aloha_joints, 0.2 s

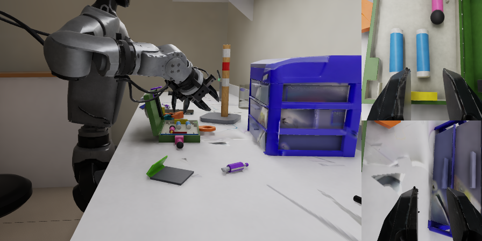R joints 12 -64 -4 -38 -4 8 33, 255 -158 109, 65 49 -58, 70 -8 71, 24. L joints -54 66 -53 -22 -37 36 -55, 204 48 58, -19 -65 -74, -98 12 14, 26. Camera 85 -795 208, 14 97 -21, 99 -14 0
[-0.937, 1.151, -0.931, -0.381, -0.641, 0.632, -0.958, 0.33, 0.209, -1.119, -0.076, -0.661, -0.064, 0.138, 0.570, 0.30]

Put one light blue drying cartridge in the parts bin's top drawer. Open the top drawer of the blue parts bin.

[-0.937, 1.151, -0.931, -0.381, -0.641, 0.632, -0.958, 0.32, 0.170, -1.071, -0.039, -0.557, -0.198, -0.025, 0.438, 0.30]
